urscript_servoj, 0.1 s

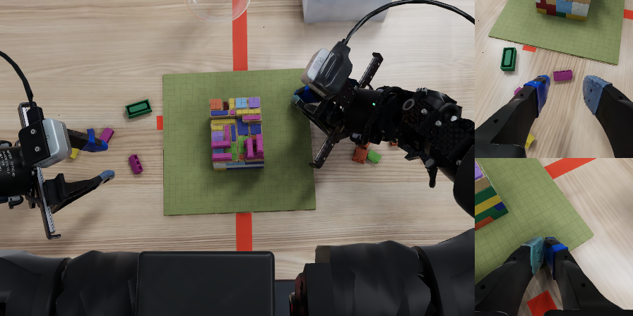R joints 29 27 -68 41 24 27 17, 318 -78 13, 42 67 -62, 85 -53 0, 0. L joints -16 -46 50 48 10 -41 -52, 228 163 53, 23 -83 -50, -96 -26 -1, 31. Camera -15 -2 849, 29 1 -96, -3 -100 -1
servoj([0.5099, 0.4798, -1.1834, 0.7122, 0.4264, 0.4647, 0.2938]) # right
rq_move(255) # right
servoj([-0.2785, -0.8046, 0.8762, 0.8335, 0.1782, -0.7226, -0.9134]) # left
rq_move(172) # left

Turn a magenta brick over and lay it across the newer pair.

servoj([0.5113, 0.4783, -1.1821, 0.7130, 0.4274, 0.4664, 0.2987]) # right
servoj([-0.3713, -0.7260, 0.9685, 0.6234, 0.2768, -0.6864, -1.0802]) # left
rq_move(170) # left
